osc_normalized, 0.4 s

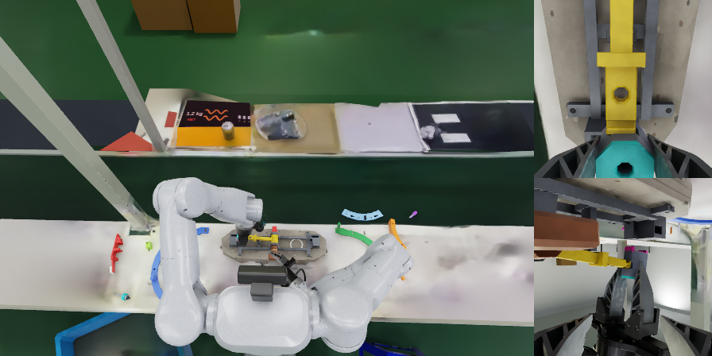R 258 14 138, 70 70 -14, -71 70 1, 45. L 347 118 112, 0 17 -99, -100 -2 0, 32. Camera -124 -32 1317, 53 4 -85, 3 -100 -2

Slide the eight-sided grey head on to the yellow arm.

[0.000, 0.000, 0.000, 0.000, 0.000, 0.000, -0.10, 0.003, -0.067, -0.008, -0.002, -0.002, 0.000, 1.00]
